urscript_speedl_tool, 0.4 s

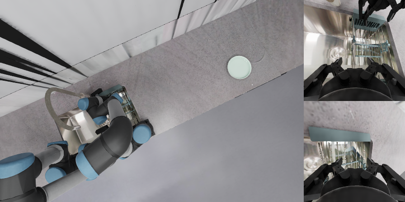R -305 1165 121, 42 88 21, 80 -47 38, 85. L -320 1183 -76, -5 84 53, 88 -22 43, 85. Camera 1422, -1 100 9, 100 1 0

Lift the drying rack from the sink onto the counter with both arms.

speedl(in_tool([0.000, 0.000, 0.000, 0.00, 0.00, 0.00]), a=5) # right
rq_move(0) # right
speedl(in_tool([-0.001, -0.007, 0.038, 0.00, 0.00, 0.00]), a=5) # left
rq_move(0) # left
